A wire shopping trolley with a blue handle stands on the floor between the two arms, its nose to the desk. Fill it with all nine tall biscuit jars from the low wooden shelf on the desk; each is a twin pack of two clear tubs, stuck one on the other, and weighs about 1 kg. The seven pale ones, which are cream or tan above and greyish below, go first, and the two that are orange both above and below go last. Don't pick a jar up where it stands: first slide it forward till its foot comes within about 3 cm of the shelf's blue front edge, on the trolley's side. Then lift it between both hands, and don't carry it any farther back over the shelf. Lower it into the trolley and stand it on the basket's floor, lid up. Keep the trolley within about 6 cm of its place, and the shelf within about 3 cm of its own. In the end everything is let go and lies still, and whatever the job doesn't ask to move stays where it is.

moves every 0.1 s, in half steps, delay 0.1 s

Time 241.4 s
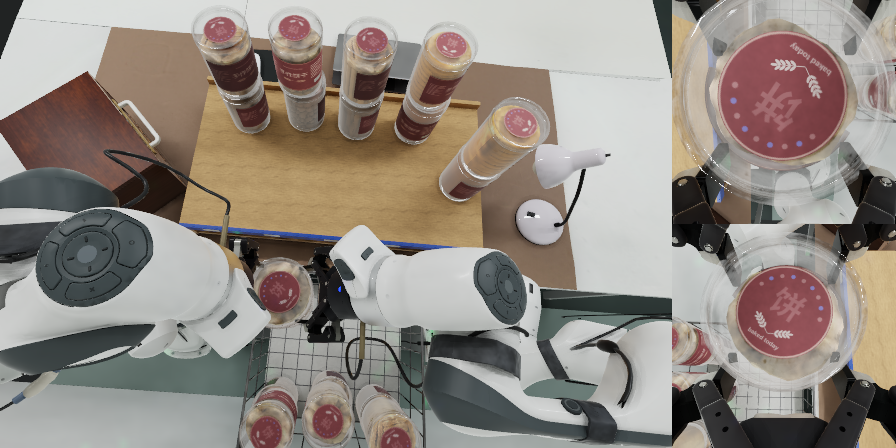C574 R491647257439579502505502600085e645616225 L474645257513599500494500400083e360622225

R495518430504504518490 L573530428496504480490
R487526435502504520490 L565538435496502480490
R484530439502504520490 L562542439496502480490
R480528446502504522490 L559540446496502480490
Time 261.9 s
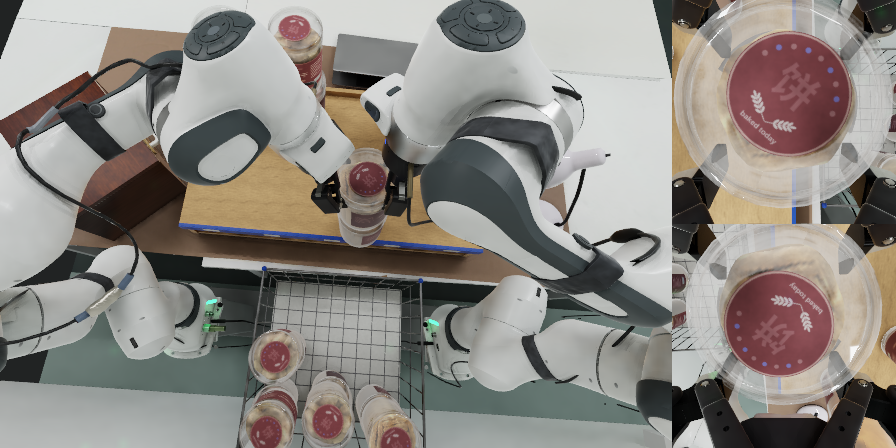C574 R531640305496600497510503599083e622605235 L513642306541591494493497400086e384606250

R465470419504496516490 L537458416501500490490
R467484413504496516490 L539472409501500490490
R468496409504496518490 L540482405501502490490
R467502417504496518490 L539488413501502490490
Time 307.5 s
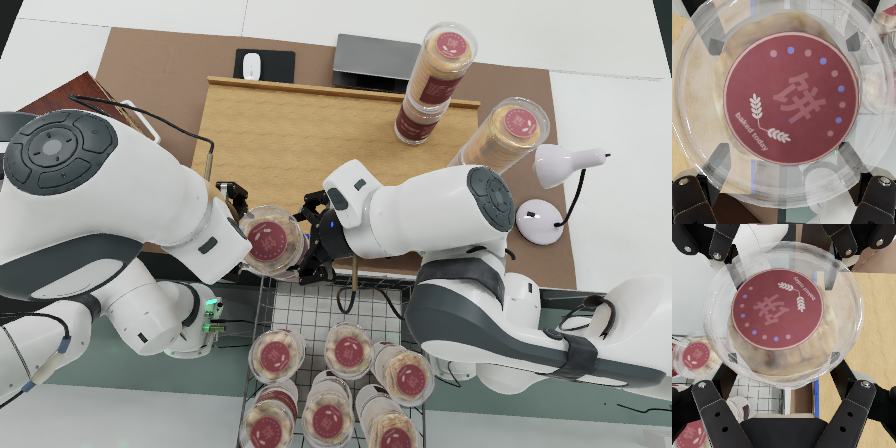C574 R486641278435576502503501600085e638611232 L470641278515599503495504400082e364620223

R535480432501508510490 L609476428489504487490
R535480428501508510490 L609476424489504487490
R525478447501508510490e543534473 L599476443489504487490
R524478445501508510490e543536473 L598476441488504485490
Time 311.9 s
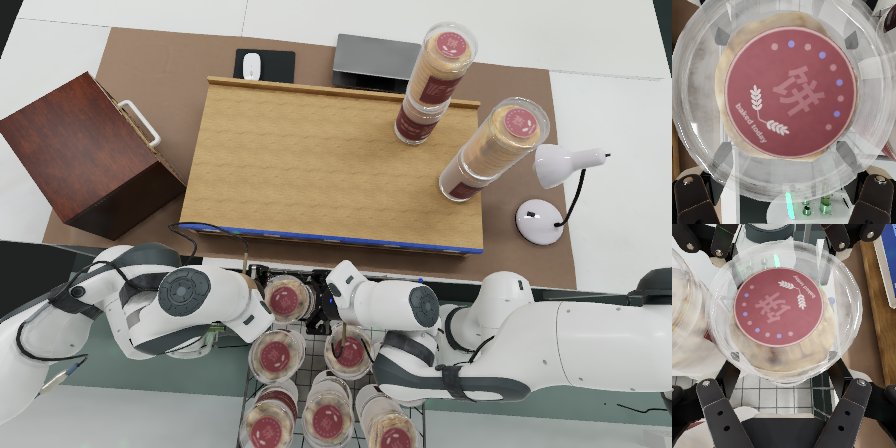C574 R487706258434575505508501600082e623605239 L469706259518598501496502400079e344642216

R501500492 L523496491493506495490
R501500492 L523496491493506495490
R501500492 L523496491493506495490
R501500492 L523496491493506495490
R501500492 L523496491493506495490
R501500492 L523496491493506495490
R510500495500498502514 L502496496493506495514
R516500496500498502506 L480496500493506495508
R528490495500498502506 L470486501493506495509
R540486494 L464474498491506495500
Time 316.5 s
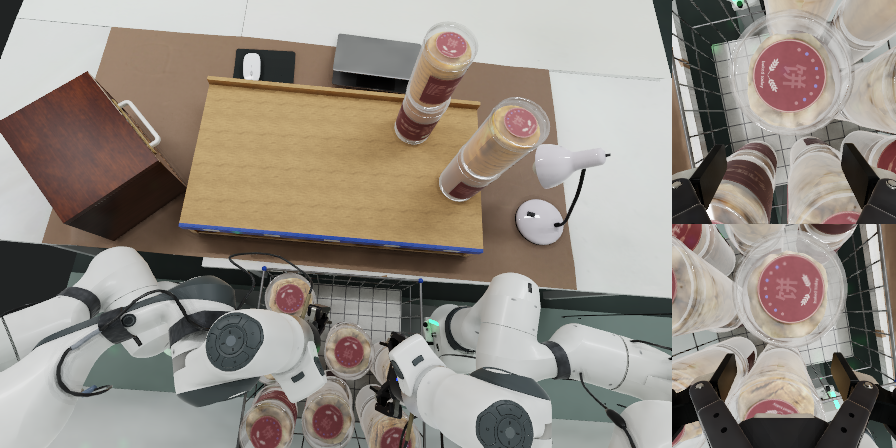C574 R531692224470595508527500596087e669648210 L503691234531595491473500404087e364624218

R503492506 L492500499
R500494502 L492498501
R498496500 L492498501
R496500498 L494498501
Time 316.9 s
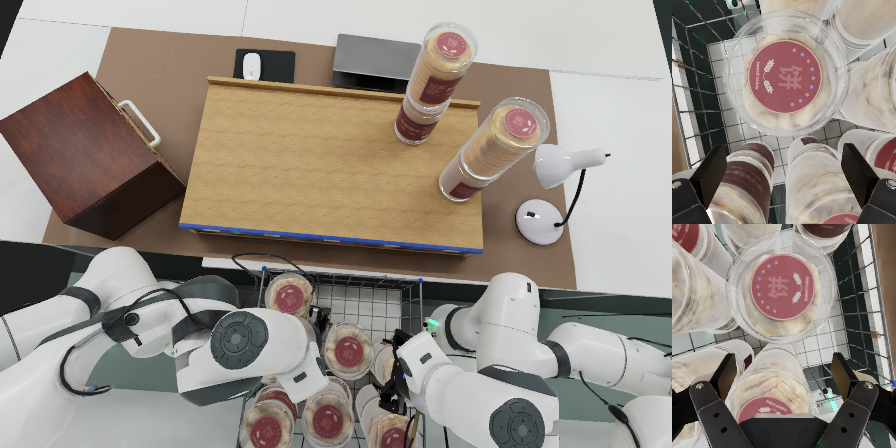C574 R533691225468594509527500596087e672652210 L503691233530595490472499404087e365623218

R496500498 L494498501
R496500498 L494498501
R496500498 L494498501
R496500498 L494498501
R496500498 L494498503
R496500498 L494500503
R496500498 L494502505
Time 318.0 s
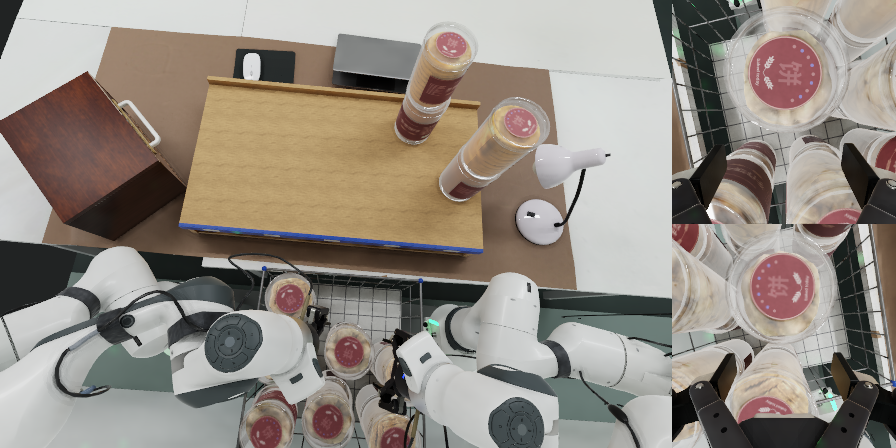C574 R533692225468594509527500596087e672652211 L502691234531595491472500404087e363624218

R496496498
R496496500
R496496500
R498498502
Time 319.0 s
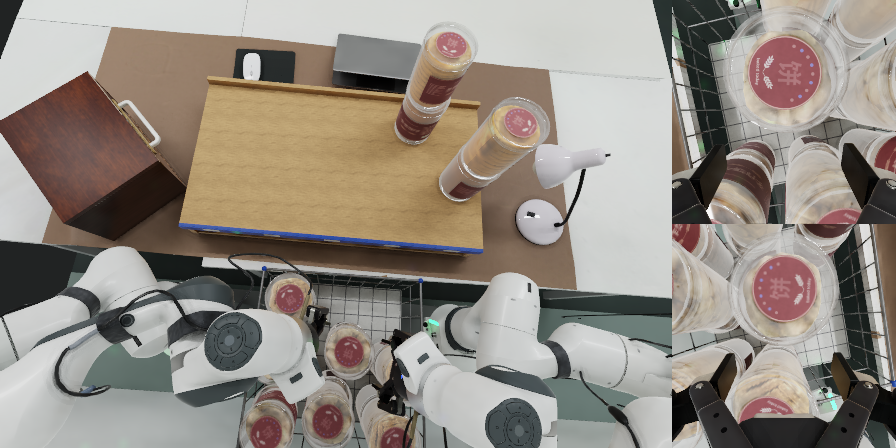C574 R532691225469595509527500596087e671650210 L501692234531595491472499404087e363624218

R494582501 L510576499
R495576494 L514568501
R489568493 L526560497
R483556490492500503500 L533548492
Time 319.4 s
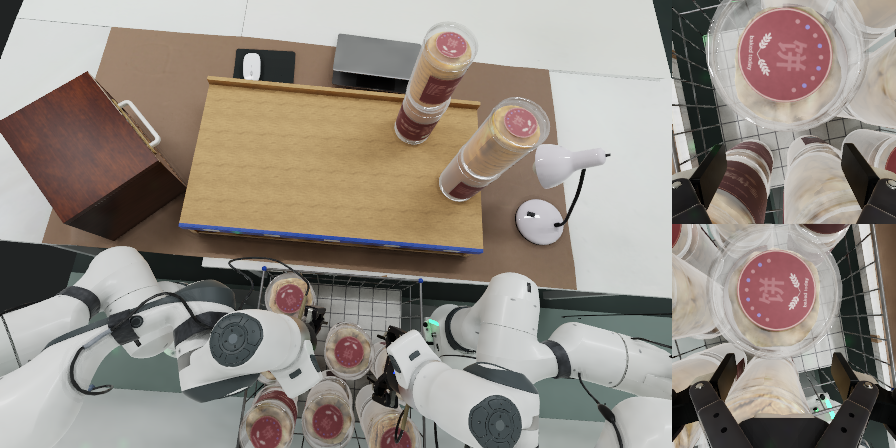C574 R531699227469594512527497596087e670649210 L501700234531595491474500403087e363624218

R481550490492500503500e485482492 L539542490
R485542490492500501500e487486487 L535534492
R483530494494500501500 L538524494
R482518498 L540514494
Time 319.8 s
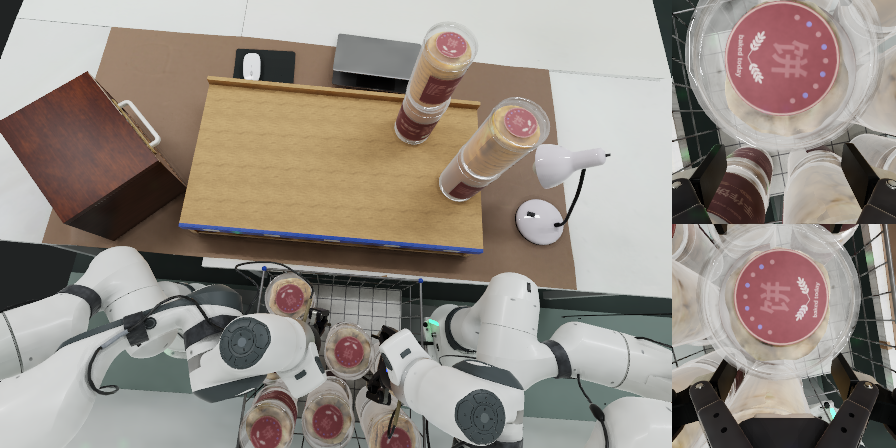C574 R528704227469594511527498596087e668646210 L503705233532595492474500404087e366622219

R480512500 L542508494
R479510496494502501500 L546504493
R477508496494502501500 L546502493
R476508497e473484469 L546502493
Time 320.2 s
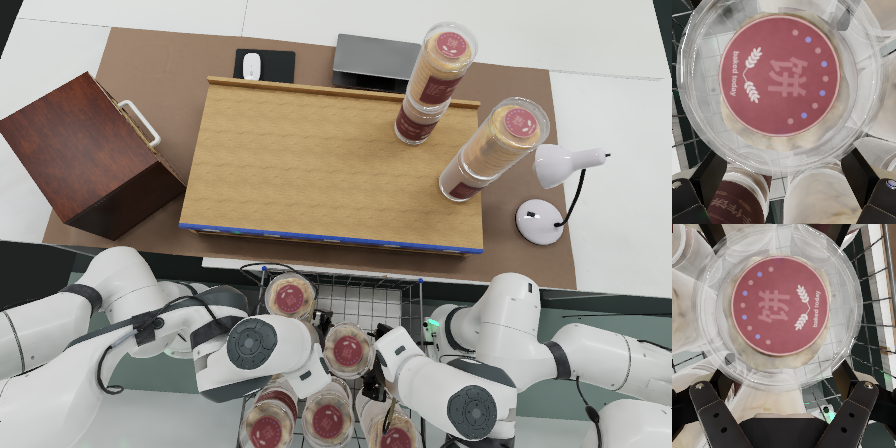C574 R526705228469594511527498596087e666644208 L505706232532594491473500404087e369620220

R479508496e475490469 L542504494
R483506496 L536504496
R489506495 L532504497
R491506495 L528504495
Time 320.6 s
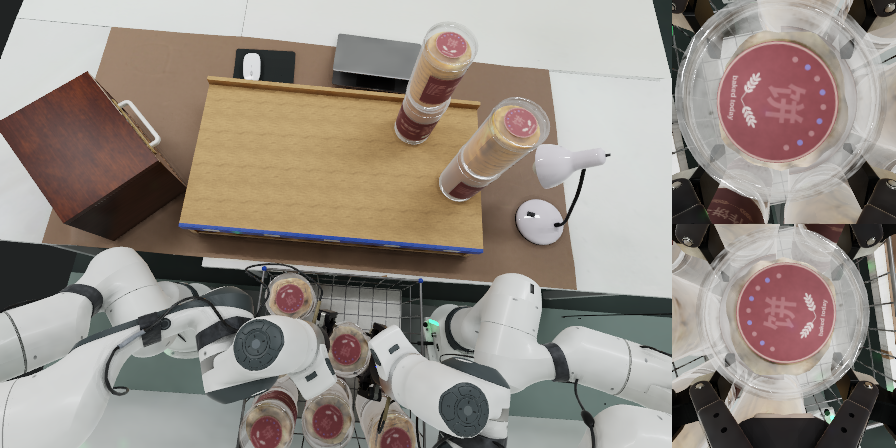C574 R524706228469595510527498596088e663642206 L507706232532594491474500404087e371619220

R493506495 L528504495
R496506496 L526504495
R496506498 L526504495
R496504500 L524504497
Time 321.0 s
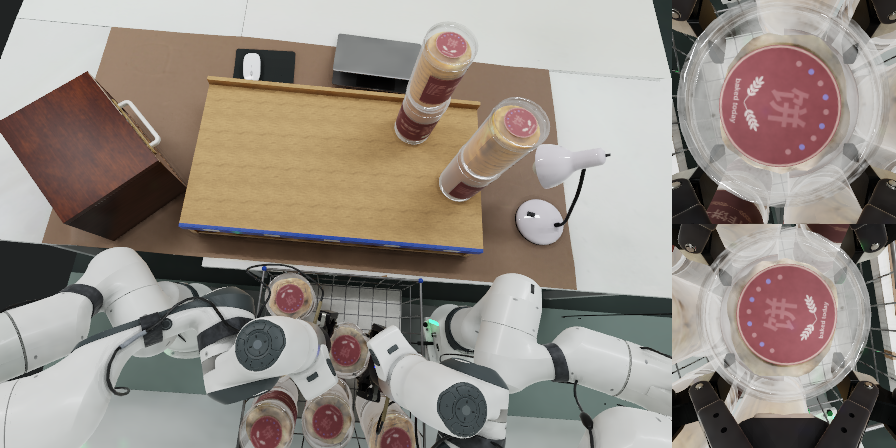C574 R523706228470595509527499596088e662642205 L508706231531595491473500404088e372619220

R496502502 L522502500
R494502503 L522502500
R494502505 L520502502
R492502505 L520502502
R492502505 L520502502
R492502505 L520502502
R492502505 L520502502
R492502505 L520502502
R492502505 L520502502
R492502505 L520502502
R492502505 L520502502
R492496505500500504490 L520496502500500500490
R490490505500500504490 L522490502500500500490
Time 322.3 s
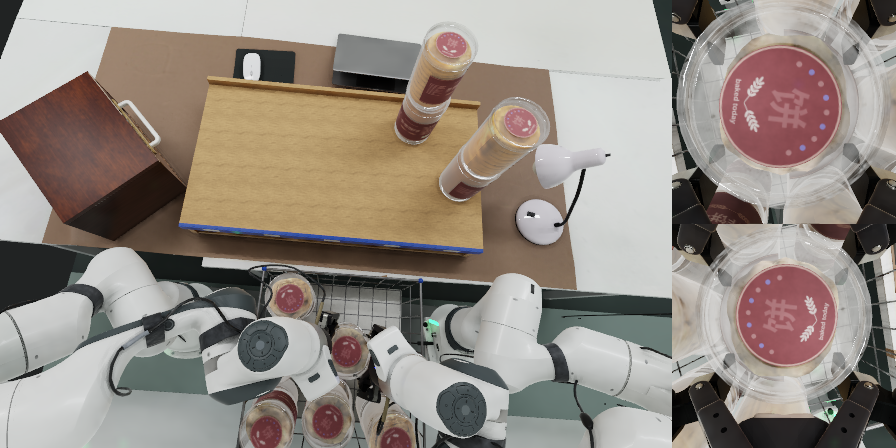C574 R524706227470595509527499596088e662642205 L508706231531595491473500404088e373618220

R488484505500500504490 L526484499500500500490
R485478508 L528478499
R481462508 L532462499
R477446509e483504470 L534446498
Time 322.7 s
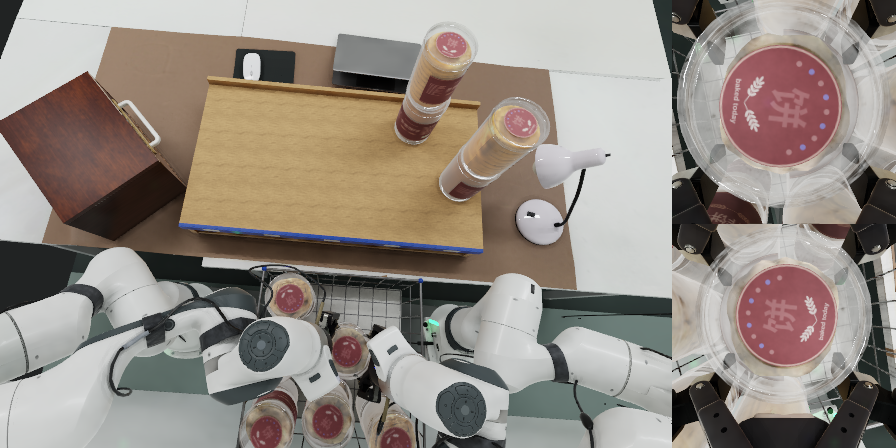C574 R524706227471595509527499596087e662642204 L508706231530595491473499404087e373618219

R472436499501502506490e481502470 L533438486
R465430488501502508490 L533432474
R461438474501502512490 L526440461501500494490
R456448464501500514490 L521450452501498492490
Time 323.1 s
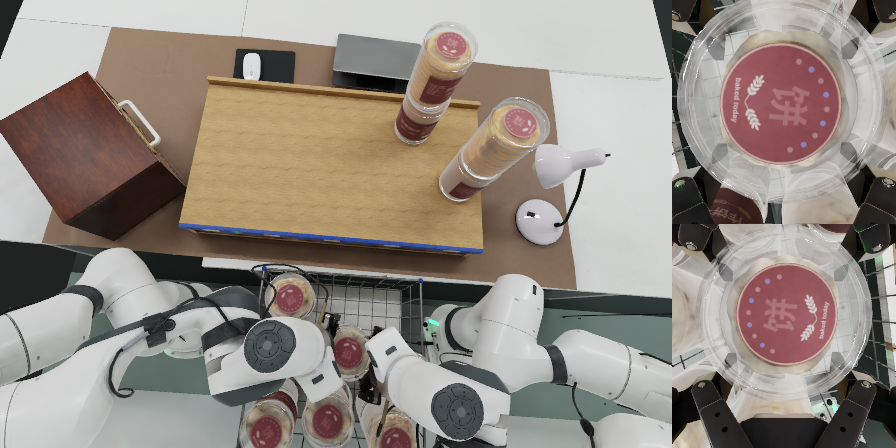C574 R525704226475596508527499596086e661642202 L508704230527596490472498404084e374618219

R461466472504502516490 L514466460503498490490
R465478478504502516490 L511478471503498490490
R470482485502504516490 L510484479503496488490
R473482491502504516490 L513482487503496488490
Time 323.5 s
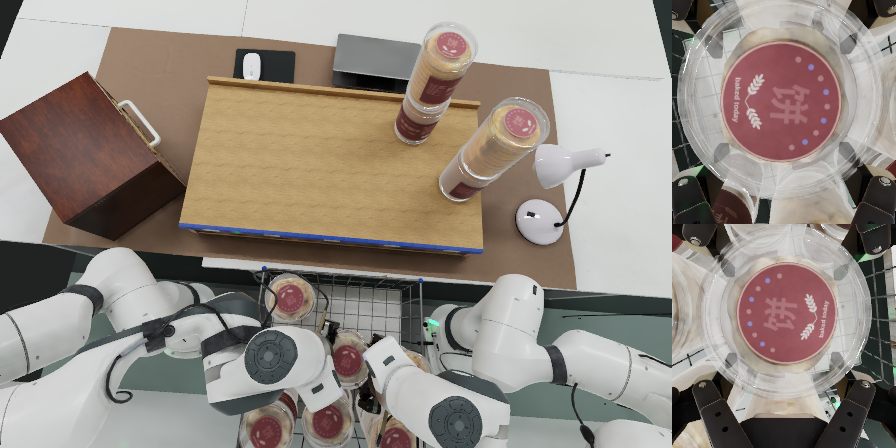C574 R525704222475597508525499597084e660641201 L507705227526596490471498404082e373619219

R475484495500504518490e512520495 L513482489503496488490
R477488494500504518495e513524495 L511486491501496488490
R481494494500506516495 L509490493501496488490
R483498496500506516495 L507496493501494488490
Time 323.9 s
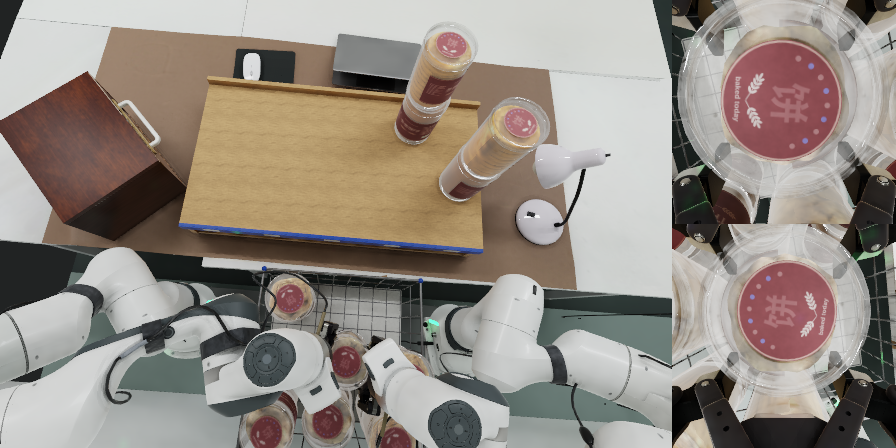C574 R524705222475597508525498597083e660642201 L506705226526596490470498404081e373619219

R487504495500506516490 L506502495501494488490
R488504497500504516490 L506502495501494490490
R488504497500504516490 L506502497499494490490
R488504499499504514490 L506502497499494492490
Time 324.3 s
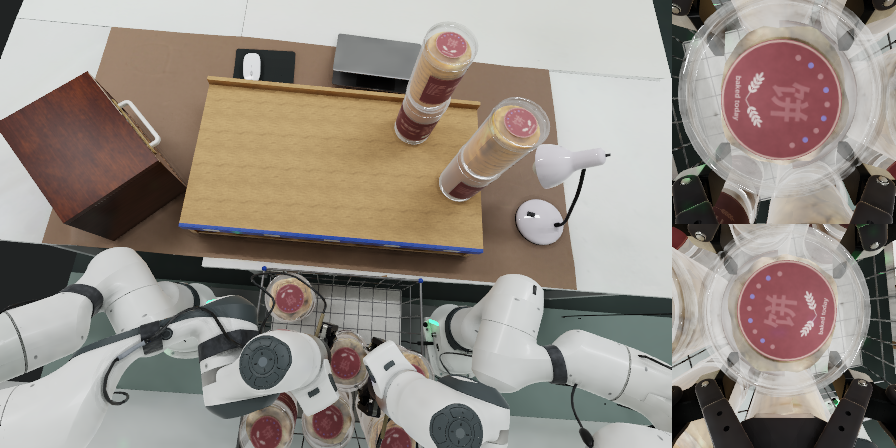C574 R524705221475596509525498597083e661643201 L506705226528596491470499405081e372619219

R488504499498504514490 L506502499499494492490
R488504499498504514490 L506502499499494492490
R488504499498504514490 L506502499499494492490
R488504499498504514490 L506502499499494492490
R488504499498504514490 L506502499499494492490
R488504499498504514490 L506502499499494492490
R488504499498504514490 L506502499499494492490
R488504499498504514490 L506502499499494492490
R488504499498504514490 L506502499499494492490
R488504499498504514490 L506502499499494492490
R504504496498504514514 L492502503499494492514
R521504490498504514505 L479502506499494492507
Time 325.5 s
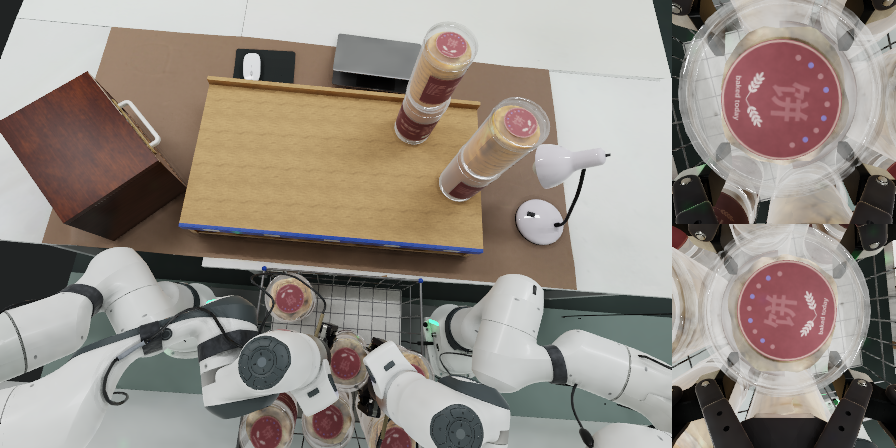C574 R524705221474596509525498597082e661643201 L506705225528596490470499405081e371619219

R531494487498504514505 L467492510499494492507
R543486487499506514500 L457482515501496494500
R541458492499506512500 L459454514501496494500
R540436494499506510500 L461432512502496496500
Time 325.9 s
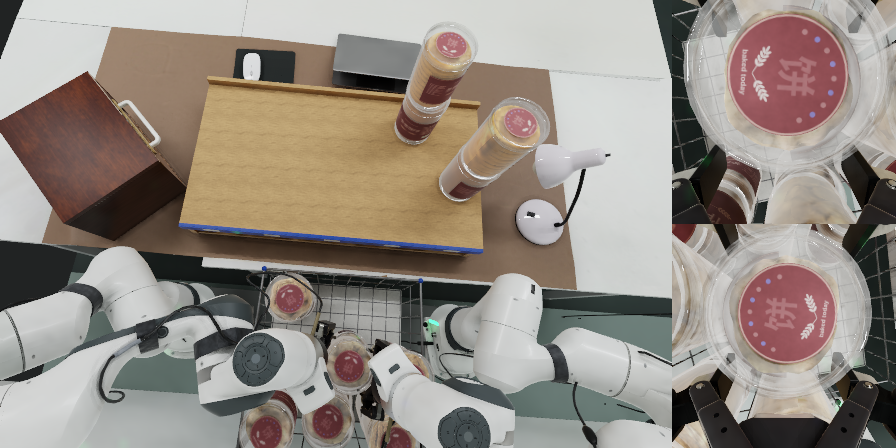C574 R526705219473596508525499597087e664645203 L505705226529595489471498404088e369620220

R535406504499504510500 L467406516504496496500
R531386511501504508500 L476388519506496497500
R546384539502502504500 L501388548508496495500
R564390570502502500500 L524396574506494495500
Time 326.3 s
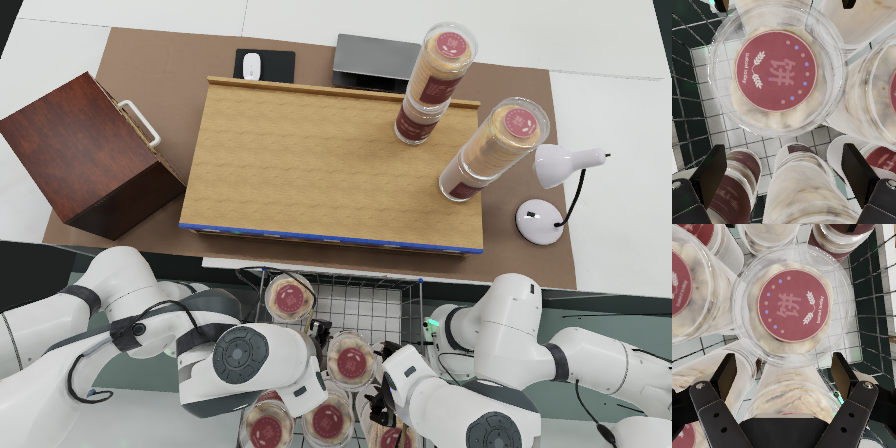C574 R529693219470595507525501597087e667650204 L504693227532594487471497404088e364623219

R578402594502500498500 L541410600506490495500
R587410603502498496500 L550418611504492496500
R592416605 L558424610502494498500
R593418603502498498500e517524512 L564426608500498498500
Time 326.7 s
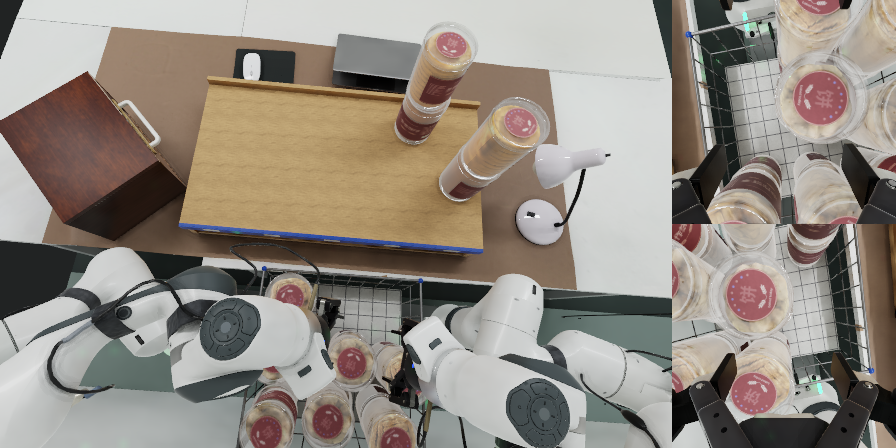C574 R537679232472596506524501597087e668650205 L510678239539591490476500403088e368621218

R593418601502496496500e516516514 L568426605500498500500
R595420599502496496500 L570426605500500500500
R593420597502496496500 L570424605500498498500
R591420599501496494500 L569424603500500498500
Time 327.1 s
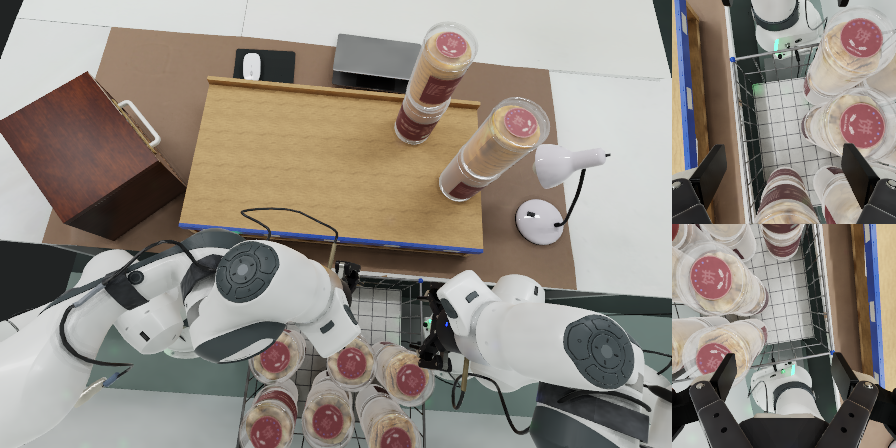C574 R548666248474596505523501597087e668650206 L521666254544589490479500402088e378615222

R589420601499496492500 L570422605502498498500
R587420601499494490500 L570422605502498498500
R583420604497494488500 L570420605502498498500
R582420606497494486500 L570420607502500496500
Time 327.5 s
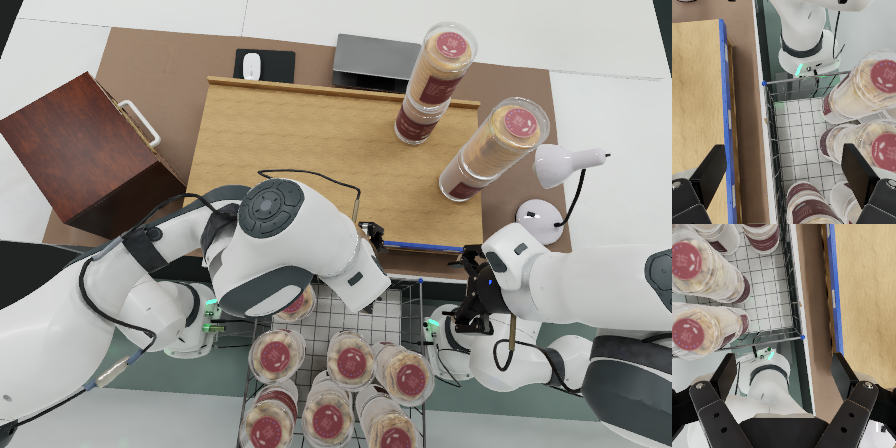C574 R561654263474596506520500598087e668647208 L531654269548587491482499402088e389610230

R573428597497496486500 L563430598500500498500
R564436588497496486500 L555440587500500500500
R559444578497496486500 L549448579502502500500
R544462554499498488500e479456526 L532462555
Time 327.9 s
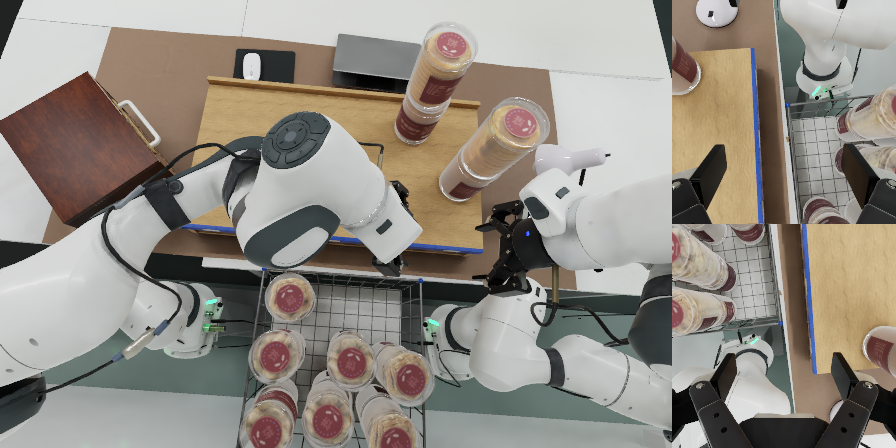C574 R571643278476597504518500598087e665640213 L542644283552585490484499401088e398606240

R546466553499498488500e481462526 L530466555502500502500
R553468559499498488500 L533466561504500502500
R562466570499496488500 L538462570504498500500
R552474557497498490500 L530470559
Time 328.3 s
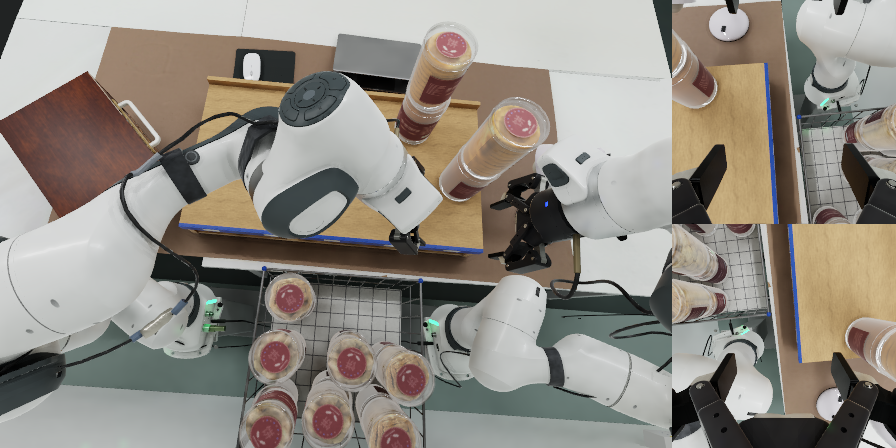C574 R576638286479598504516499599087e662634216 L548639291555583490484499401088e404605247

R553476559497496490500 L535474563502498502500
R555476565497496490500 L539476568502496502500
R560476572497496490500 L546472576502496500500
R548480557497496490500 L539476560
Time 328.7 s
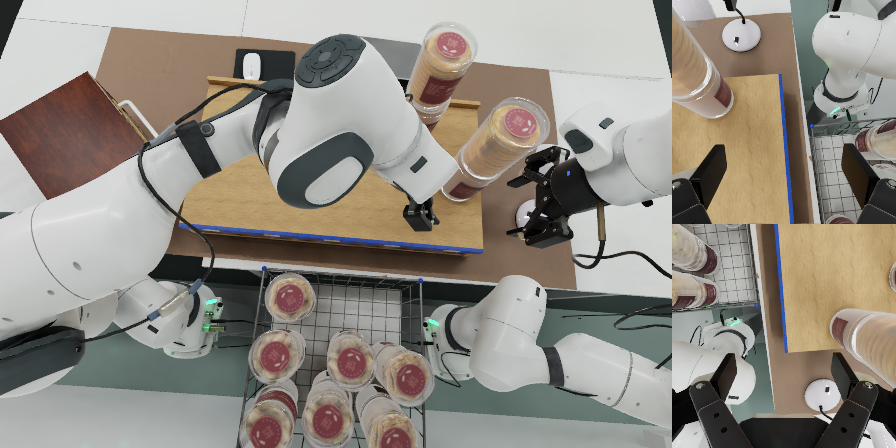C574 R583634295481598504515499599087e660630219 L553635299557582491484500401088e409605255

R549484559497496490500 L543480564500494500500
R551486565497496488500 L545482568500494500500
R558486574497494488500 L550482575502492498500
R547488559497496490500 L543484562502492498500
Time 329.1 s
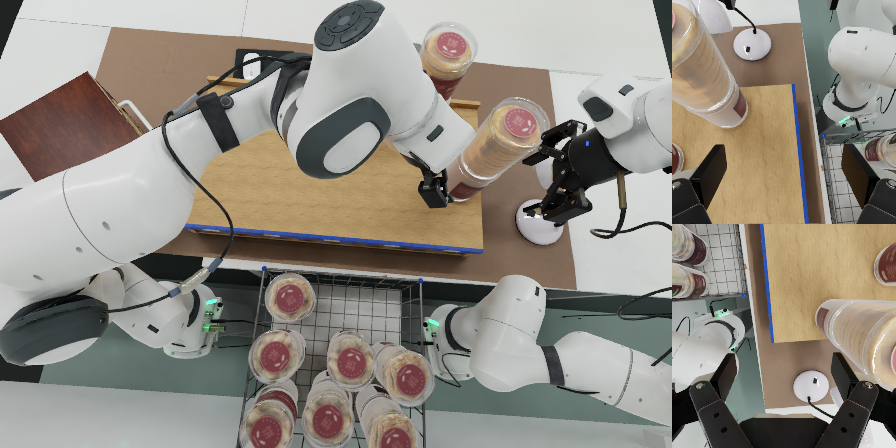C574 R590631305483599503514499599087e658627223 L559633308559580490485499401088e415606263

R547492561495496490500e486476542 L547486565502492498500
R551496565497496490500e484476542 L550488571502492496500
R558498574497494488500 L557488578502492496500
R549498559497496490500 L547490563502492496500
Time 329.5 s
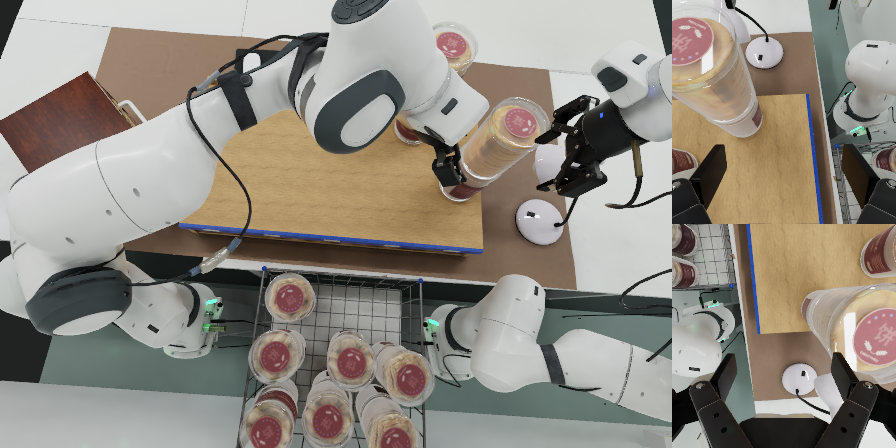C574 R596630315485599503512499599087e657624227 L565632318561579491487499401088e421608271

R547500561495496490500 L553492565502492496500
R549502565495496490500 L555494567502492496500
R552504569495494490500 L557492566502492496500
R547504559495496490500 L553492559502494496500
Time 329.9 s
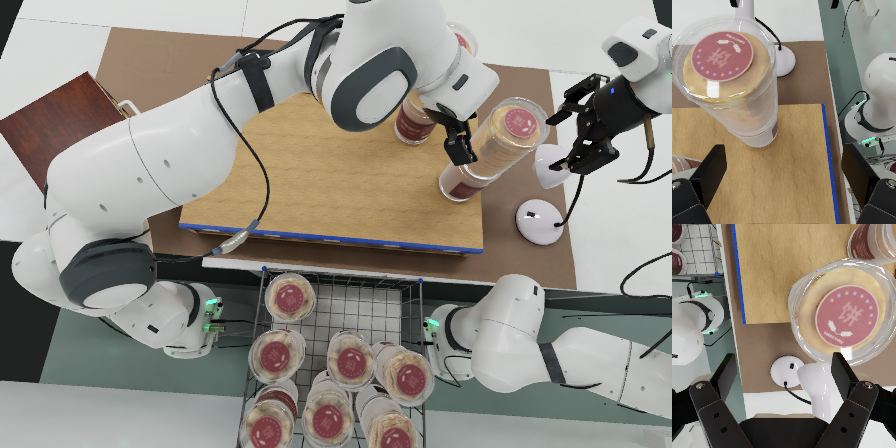C574 R603630324487599503511499599087e654621231 L571633327563577492488499401088e426612279

R540502550497496490500 L548492553502494496500
R535502543497496490500 L541492546502494498500
R530502535497496490500 L534490541504492498500
R527502531495498492500 L528490535504492500500
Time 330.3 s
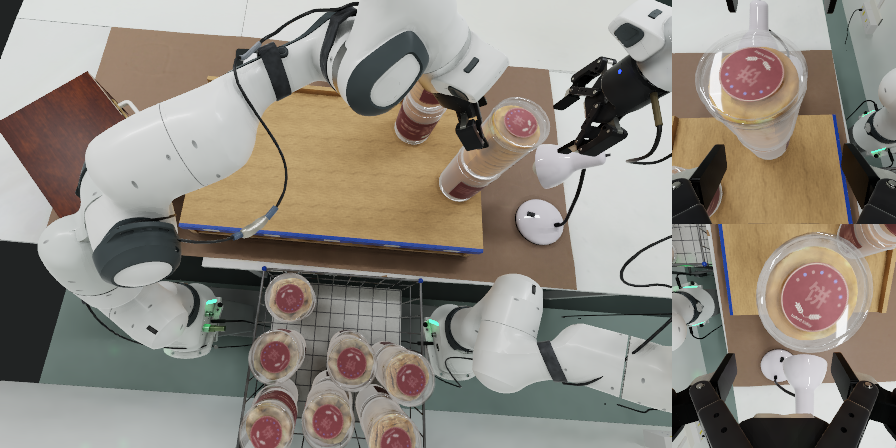C574 R609631332489599502509499600087e653620235 L578633334565575491489498401088e432617285

R523502526495498492500 L521490530504492500500
R520502522495498492500 L519490528504492502500
R520504520497498492500 L515492529504494502500
R518504518497498492500 L515492527504494502500
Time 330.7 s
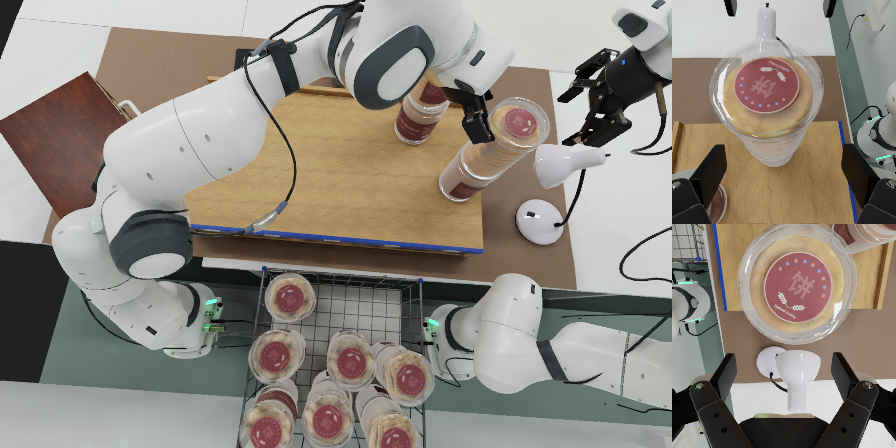C574 R611631336490599502509499600087e652619237 L581633337567574491489498401088e435620288

R518504518497498492500 L513494527504494502500
R516504516495498494500 L510494523504494504500
R513504513495498494500 L506494517504494504500
R511504509495498494500 L503492514504494504500
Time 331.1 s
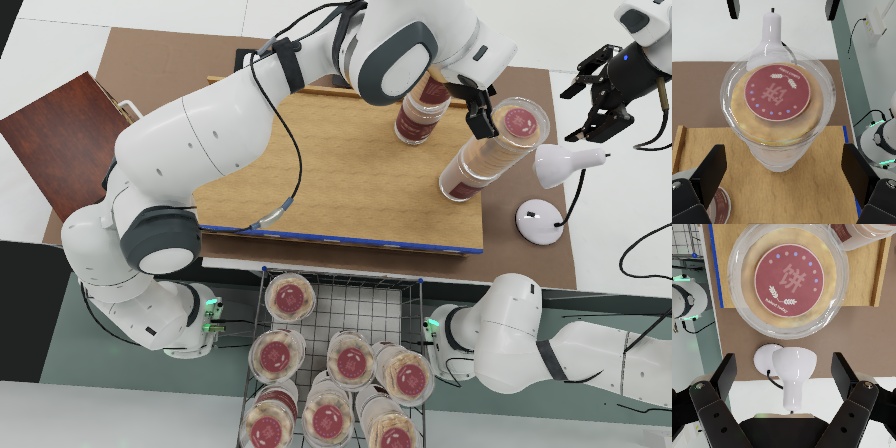C574 R613631338490599502509499600087e651618238 L583633340568573492490498401088e437622290

R509504505495498494500 L499492512505494506500
R508504503497498494500 L497492510505494506500
R508506503497498494500 L497492510505494506500
R504504504497498494500e495496509 L499494508502494504500
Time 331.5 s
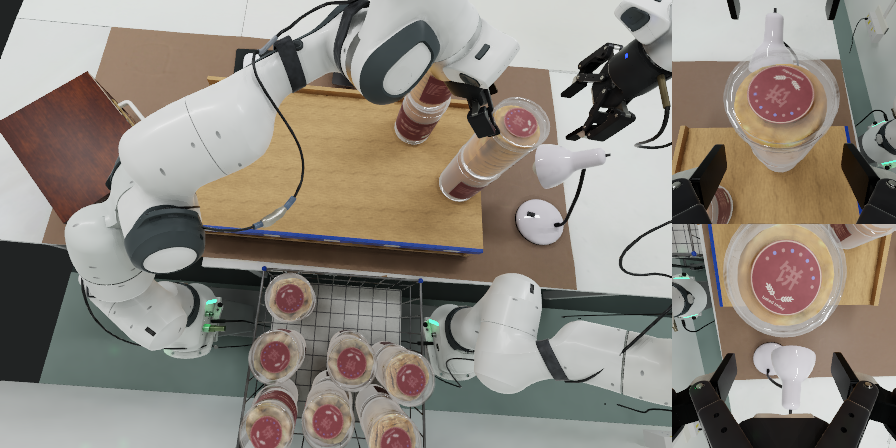C574 R613631338491600502508499600087e651618239 L583633340567574493491499400088e438622290

R502504502e495496507 L499496506
L500500504
hold
hold
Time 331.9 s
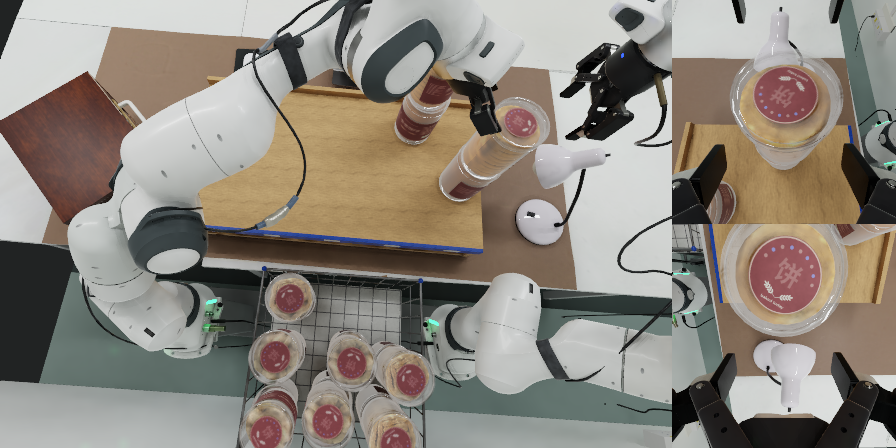C574 R614631339493600500508500600087e651618241 L583632341567574495493500400088e439623290

hold
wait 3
R502518500 L498518498
R502538500 L498536498
R498564500 L502562498
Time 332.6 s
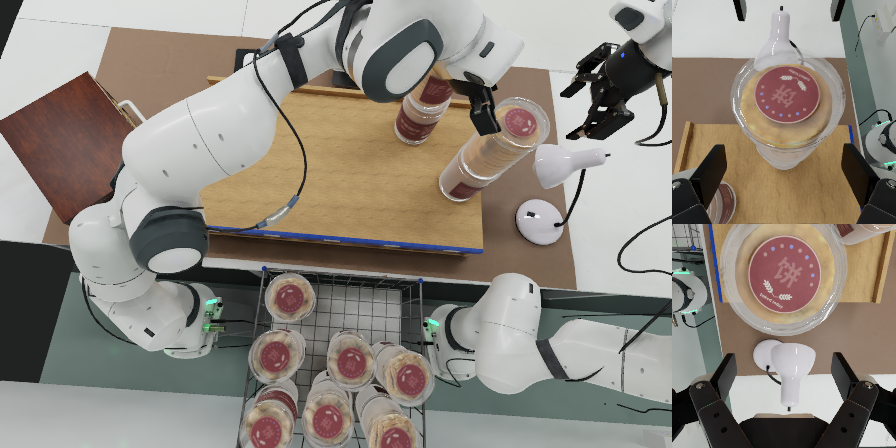C574 R614632339493600500508500600087e651618241 L583633341566575495493499400088e439623290

R492582499 L504576500
R490576497 L498566500
R479568494503498506500 L502554498
R473556493505498508500 L504540498
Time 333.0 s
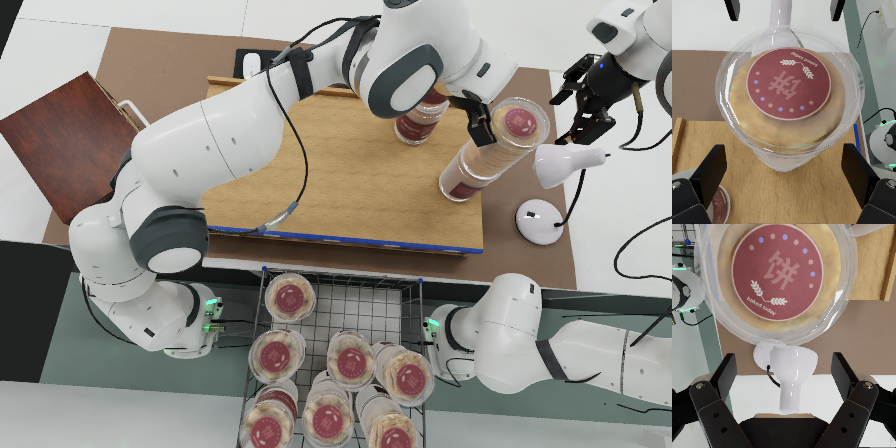C574 R614640340496600498508502600087e651618240 L586643341566575495494499400088e439623290

R469550491505500510500 L508532497504504496500
R473540491507500509500 L506524499504504496500
R473530489505502510500 L512516499504504496500
R471522489505504510500 L516508498504504496500
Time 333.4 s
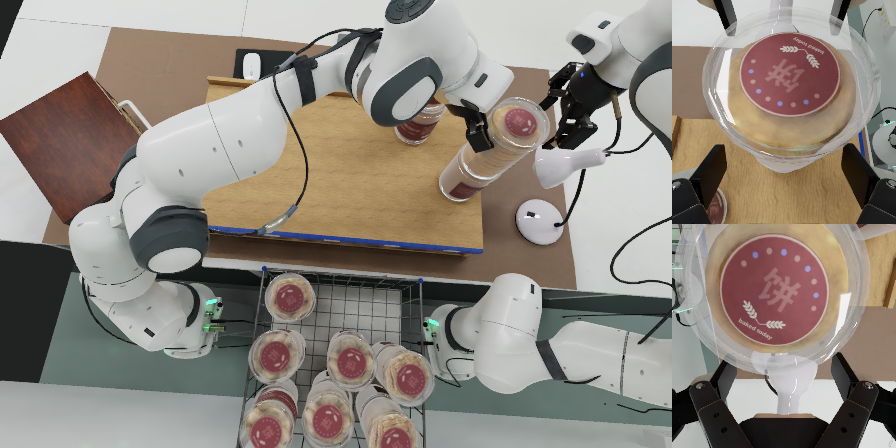C574 R611645341497600498506502600087e651618239 L587647341565575495495499400088e439623290

R469516489505504510500 L520504498504504496500
R465512490505504510500 L524502501504504496500
R463510488505504510500 L526500503504504496500
R459510488505504510500 L527500507
